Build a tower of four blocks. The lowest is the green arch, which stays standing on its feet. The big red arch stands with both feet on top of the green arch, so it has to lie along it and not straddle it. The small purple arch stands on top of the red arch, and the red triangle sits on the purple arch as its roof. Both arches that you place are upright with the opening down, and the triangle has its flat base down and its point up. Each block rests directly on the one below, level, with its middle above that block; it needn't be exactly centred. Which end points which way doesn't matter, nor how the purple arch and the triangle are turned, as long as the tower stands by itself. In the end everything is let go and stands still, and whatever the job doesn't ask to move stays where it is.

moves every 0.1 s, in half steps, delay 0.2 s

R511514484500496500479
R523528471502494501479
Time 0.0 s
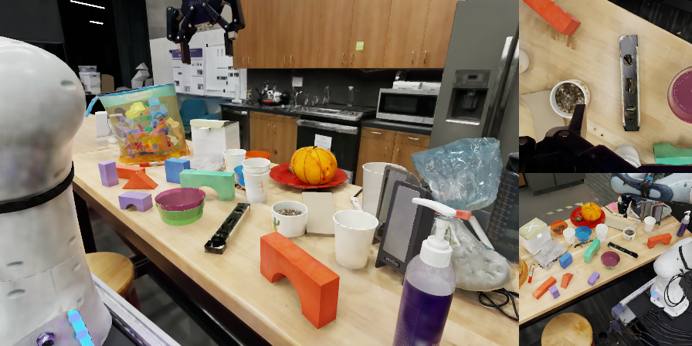C519 R478496397507597477406514531088e413428309

R537546452503484503482
R551556440505474504492
R550554437508470502500
R549554433510466501500
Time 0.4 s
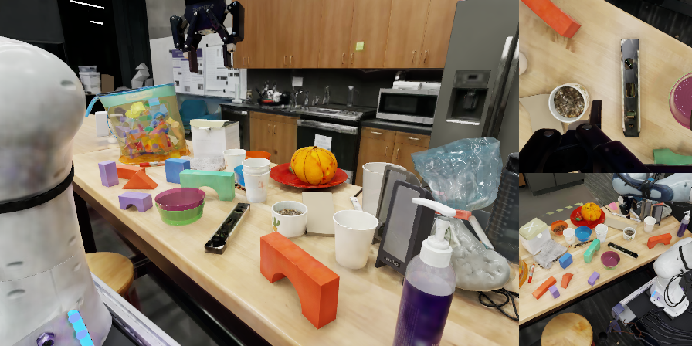C519 R482501393505597477404511527067e413428308

R547554432510464501500
R546554434510464501500
R547558432512462501500
R549558433512462501500
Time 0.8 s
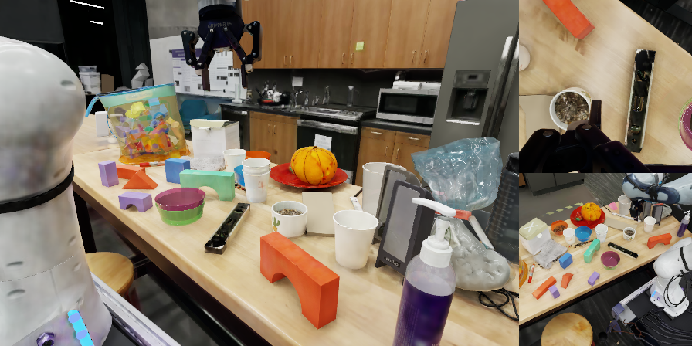C519 R489510385505598481401507512067e413430303

R546558434512462501500
R546558434510462501500
R548558435510462501500
R548556437510462501500
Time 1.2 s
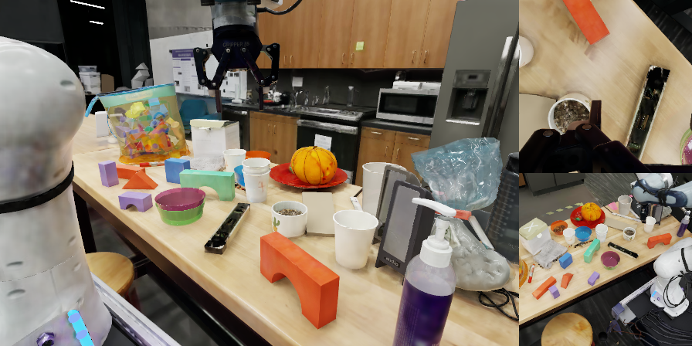C519 R495517377504599486400504498067e412432299

R548558437510462501500
R548560437512462501500
R545558440510462501500
R544562442510462503500
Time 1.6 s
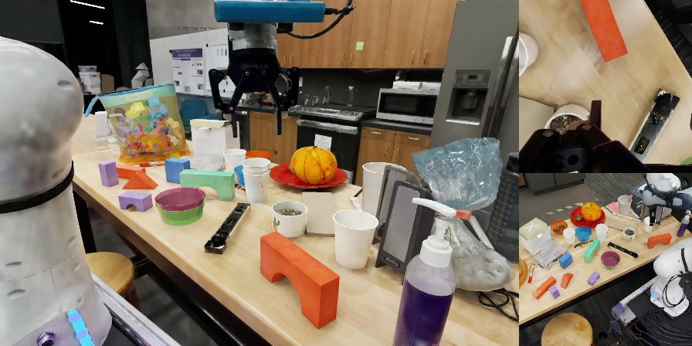C519 R501526368503599490402501481067e413433295

R543566444510462503500
R543566446510464503500
R542568448508466502500
R538564455506470500500
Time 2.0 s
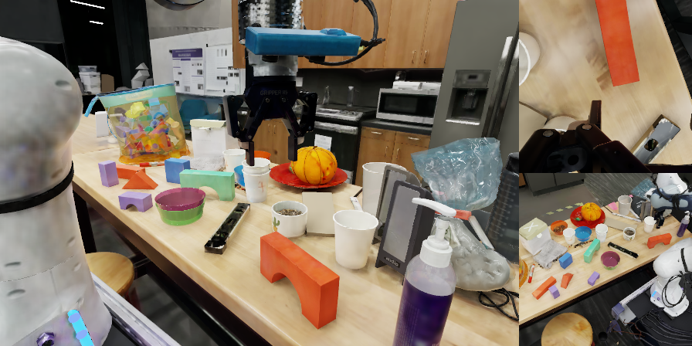C519 R508536359501600496408500462067e416433294

R534558462504474499500
R528550469502478499500
R523538478502482499500
R520532483502486499500
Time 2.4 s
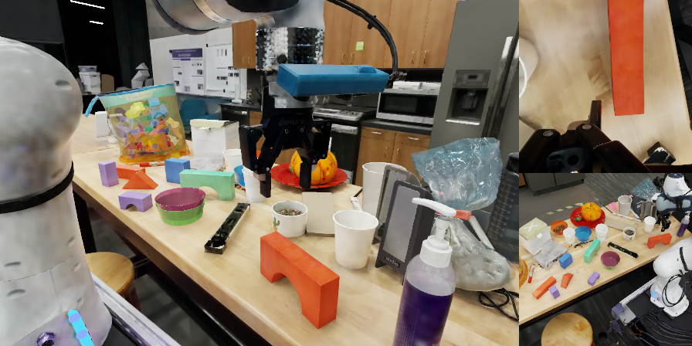C519 R512545353500600499413499451067e420432295

R518526489501490498500
R515524490501492498500
R515522492501494496500e520500495
R515520492501494496500e518502495
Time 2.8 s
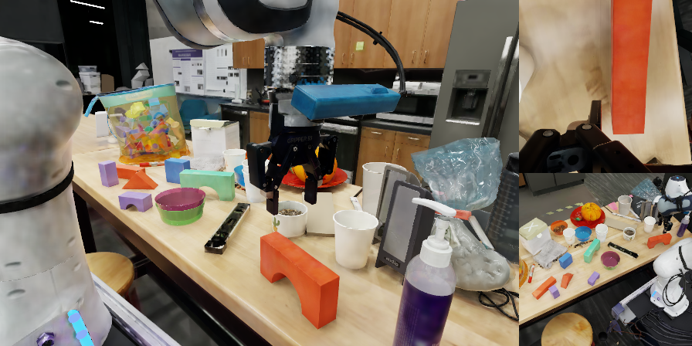C519 R514549350499600500415499448067e423431297

R515520492501494496500
R512518493
R512514495
R509508496
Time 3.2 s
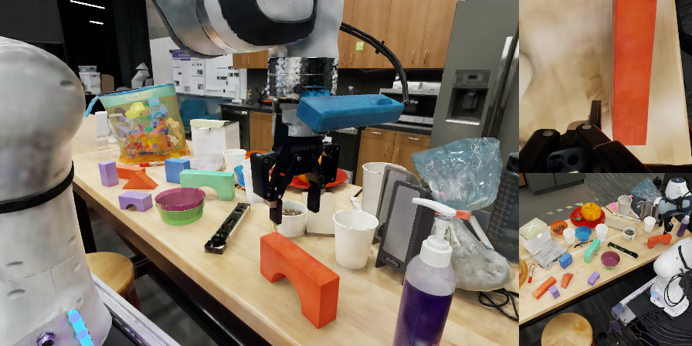C519 R515552349499600499415499447067e425430298

R507506498
R507502498
R507502498
R506502500
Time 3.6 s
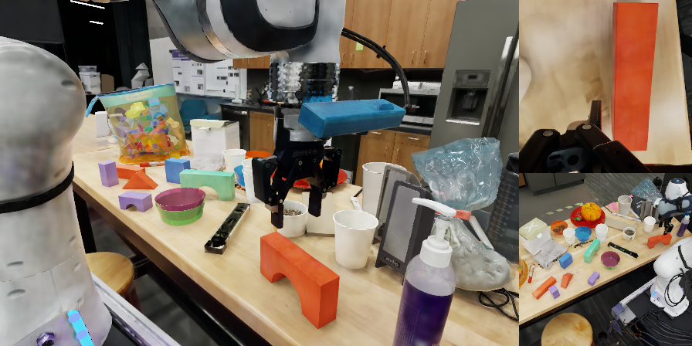C519 R515553349499600499415498447067e426430298

R506502500
hold
hold
hold
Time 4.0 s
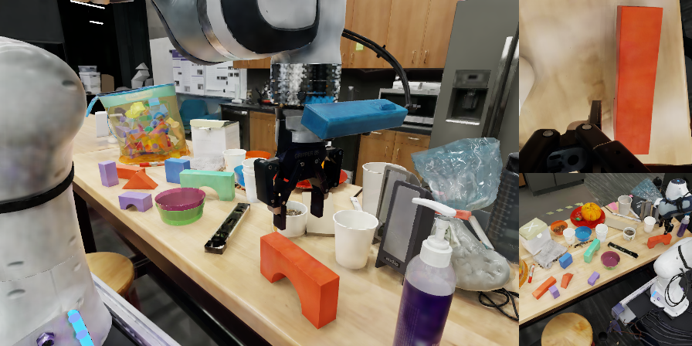C519 R516553349500600499416500446067e426430298

hold
hold
R498526501
R497554503
R498554501
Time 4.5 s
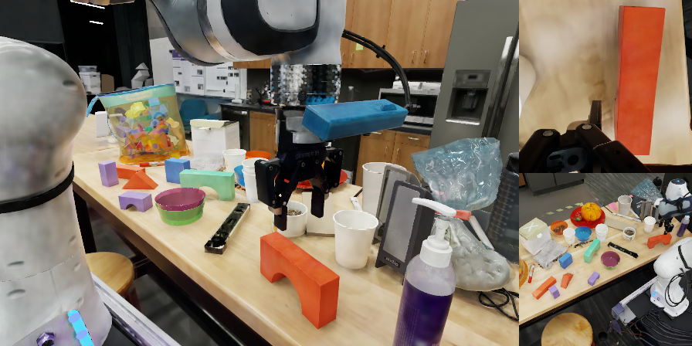C519 R516553349500600500416500445067e427430298

R499562498
R504562495
R506560495
R504556493
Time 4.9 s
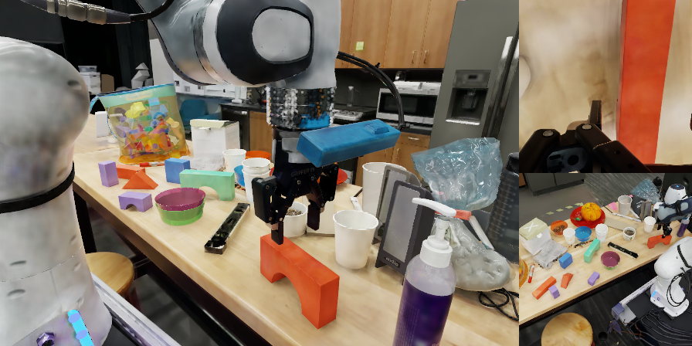C519 R515561350501600502416502445067e432429302

R505542491
R506534493
R506530493
R506526495
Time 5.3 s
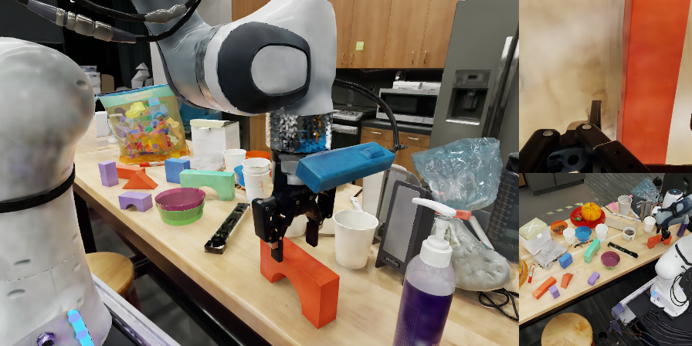C519 R515568350501600500417501444067e437427308

R503526497
R503524497
R503524497
R503522497
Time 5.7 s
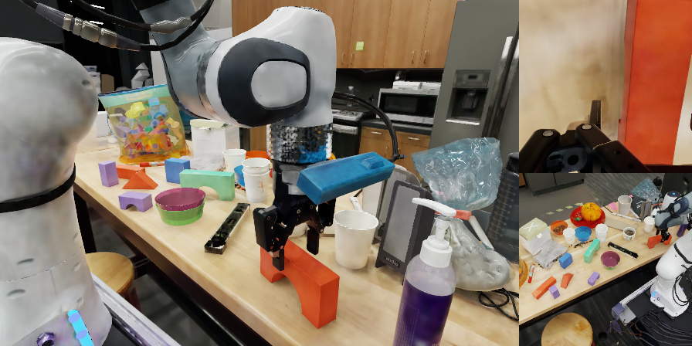C519 R516571350501600500417501444067e441426311

R504516495
R504512495e514500517
R503506497e510500509
R503504497
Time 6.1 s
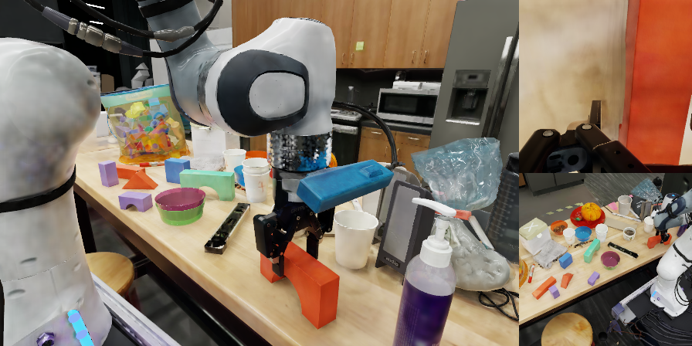C519 R515574350501600500417501444067e443426315

R505500497
R507500496
R507500498
R507500498
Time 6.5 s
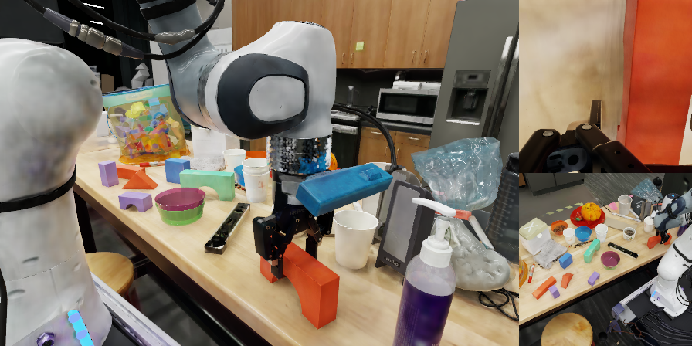C519 R515574350501600500417501444067e444426315

R505498497
R504498499
hold
hold
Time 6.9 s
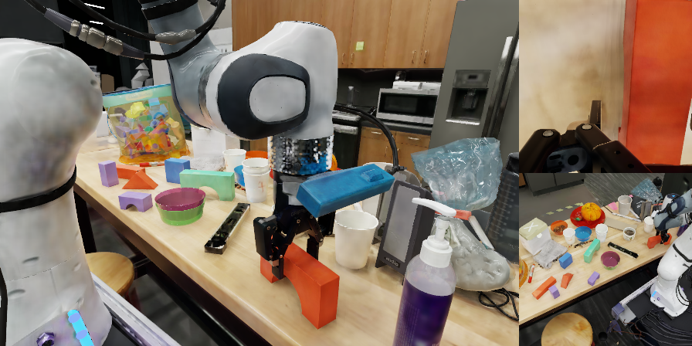C519 R516574349501600500416500445067e444426315

hold
hold
hold
R500500500500500500460
R498500499500500500460
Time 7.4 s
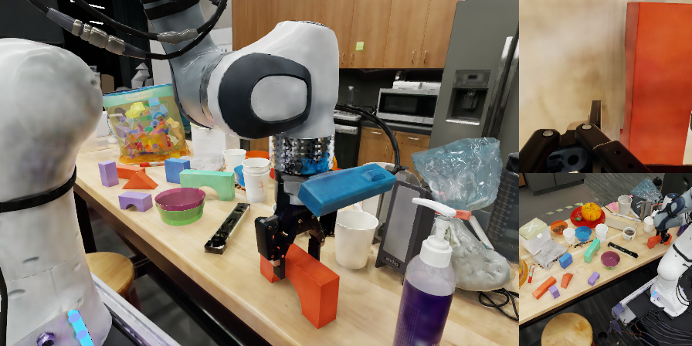C519 R516574349501600500416500446067e444426316

R498500499500500500460
R498500499500500500460
R499500498500502500460
R499500498499502502464
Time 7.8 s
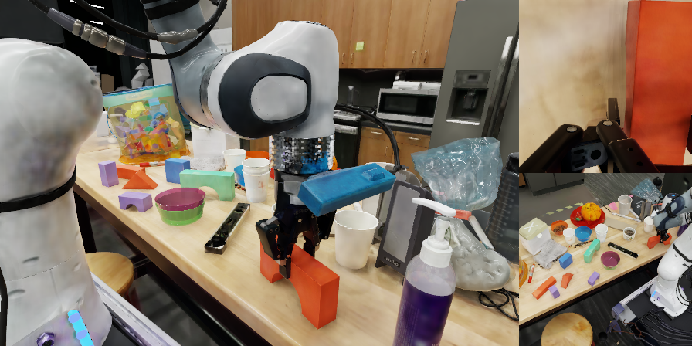C519 R516574350501600500416501445036e444426316

R499500498499502502465
R499500498500502500465
hold
hold
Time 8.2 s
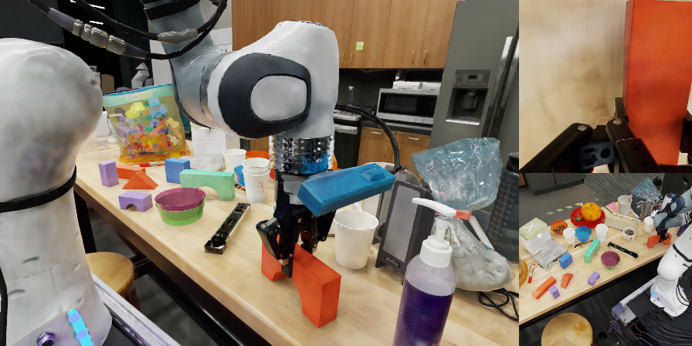C519 R516574350501600500416500446035e444426316

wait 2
R499474498
R498448499
R499406502
R502368507
R492346527507494498490
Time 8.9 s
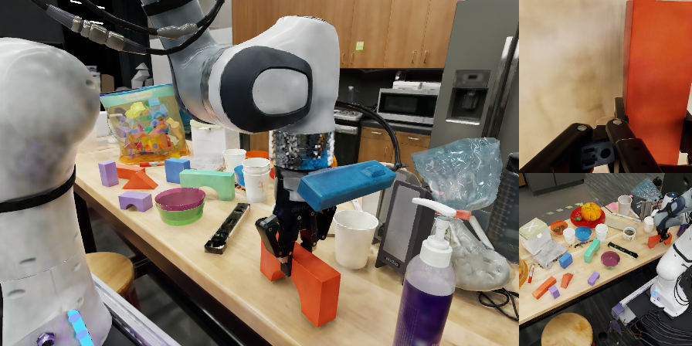C519 R515571349499600497416498446035e440426311

R481338544507488496490
R465370563507484496490
R455408574506482495490
R447442580504480499490
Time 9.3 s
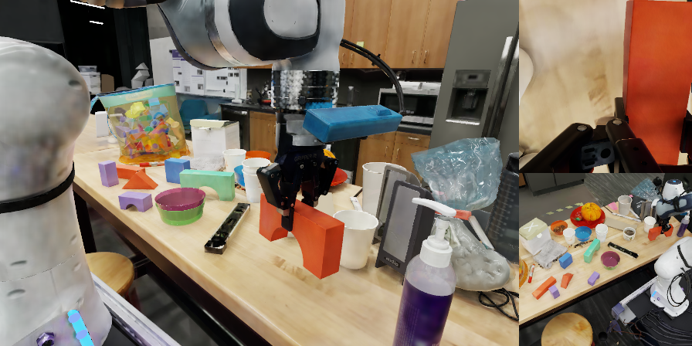C519 R515552352499600498418498443035e429429300

R454470566504484501490
R449490575503484503490
R447500580501484504490
R440504591501482504490
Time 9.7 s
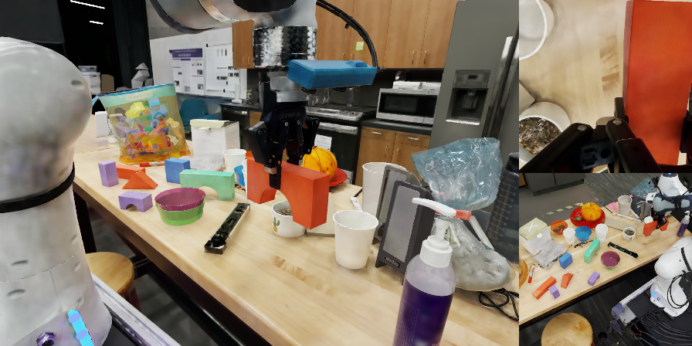C519 R510541363502600499425501434035e424433292

R449506575501484504490
R451508575501484504490
R452510578501484504490
R448510587501482502490
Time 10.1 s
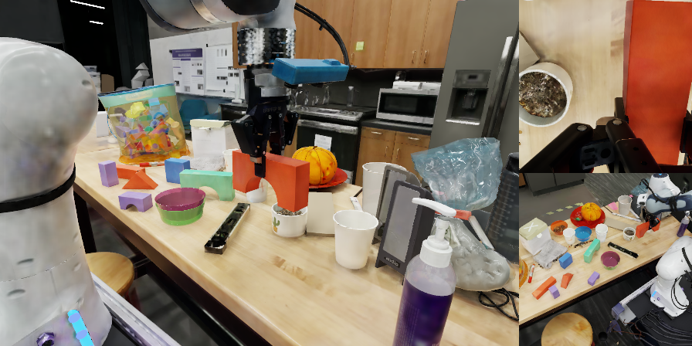C519 R504541374501600500431501427035e427433293

R459508576499486502490
R460508580502484501490
R462508587502484501490e548484537
R459506596502482501490
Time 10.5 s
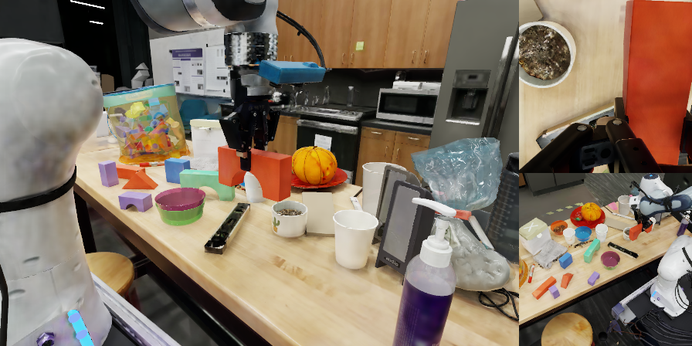C519 R498541382500600499437500422035e431432295

R468506582502486501490
R469506585502486501490
R468506589502484501490
R461506597500482500490
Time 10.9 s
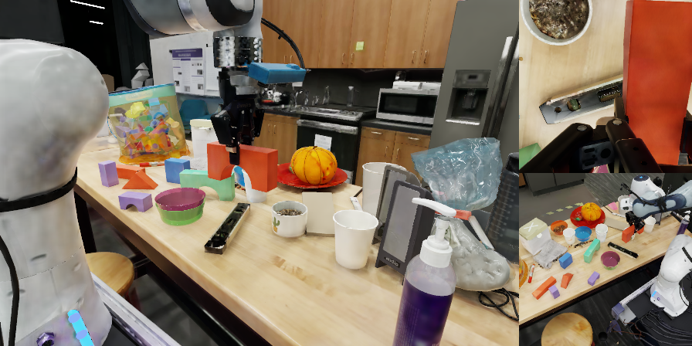C519 R491541394500600500446500416035e436430299

R470506583500484500490
R469508585500484500490
R468510589500482500490
R462508595502480501490
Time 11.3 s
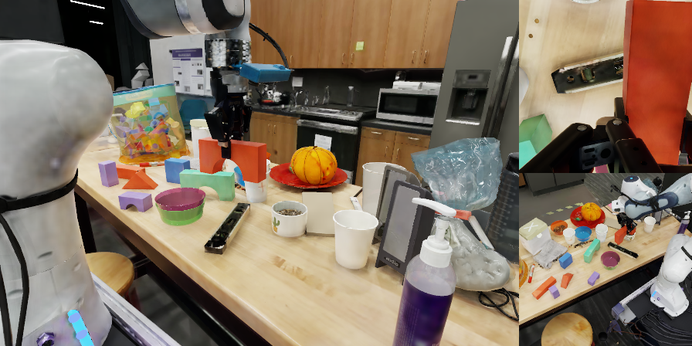C519 R486541405500600500453500412035e440428306

R470508581500482500490
R470508583500480500490
R468510589500478500490
R463510598502476501490
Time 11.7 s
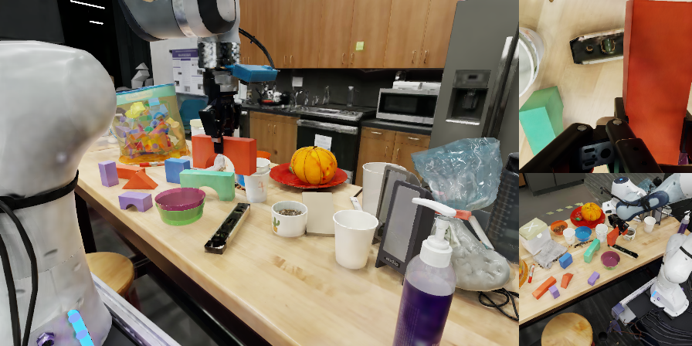C519 R480541415500600499459499409035e442426315

R470510583502480499490
R469512585501480498490
R468512589501478498490
R461512597500476500490
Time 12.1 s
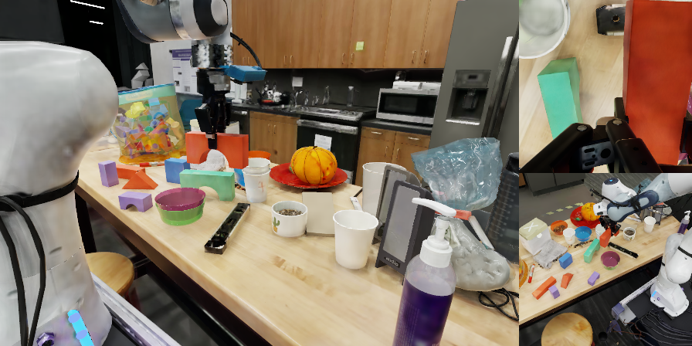C519 R475542426500600500468500405035e443424324

R470512583500480500490
R473520580501484498490
R476526574501488498490
R477528570502490499490
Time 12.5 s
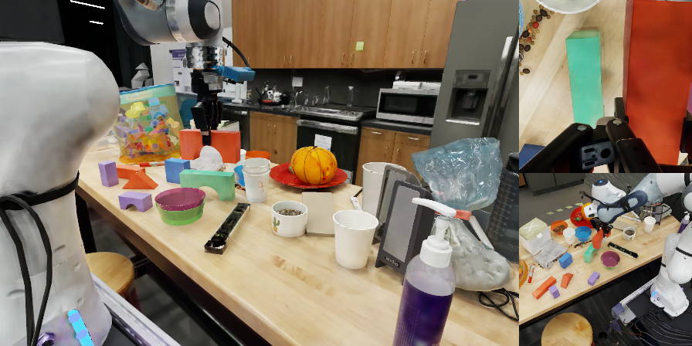C519 R470542435499600500476499403035e442424333

R479528565501492498490
R483524558501492498490
R490518543501494498490
R494520534
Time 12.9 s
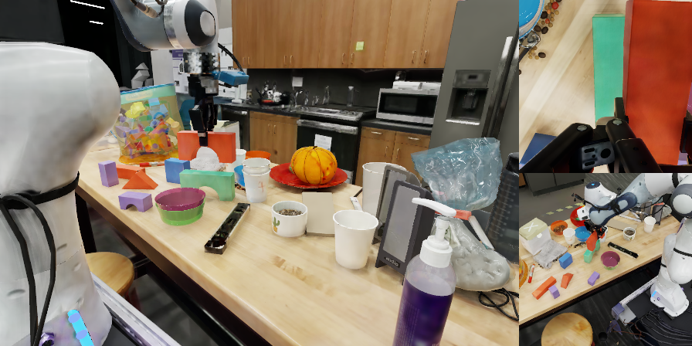C519 R466544443500600499479499402035e440424341

R497524526
R496526522
R494528521
R494528521
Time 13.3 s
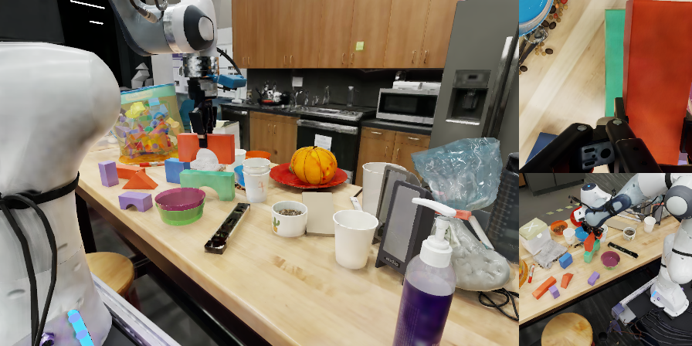C519 R465546446500600498480499402035e438425346

R492528521
R494524521
R494518519
R495512517
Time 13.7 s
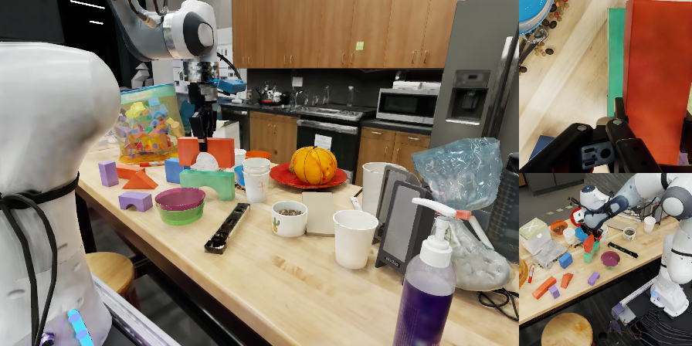C519 R465549447500600498480498402035e437425349

R496508515
R496506515
R497506512
R500506508
